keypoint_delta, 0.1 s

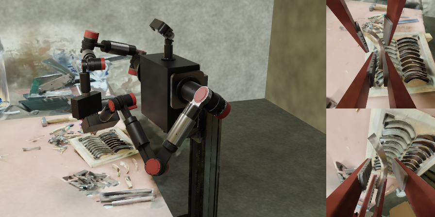R -334 676 1587, 1 100 0, 59 0 81, 34. L -310 678 1560, -41 65 64, 84 0 54, 10. Base. Head -9 49. Camera 814, 0 34 94, 100 0 0

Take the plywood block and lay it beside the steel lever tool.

R500500500497500496502500504 L500500500492500495508500505 B500500500 E500499
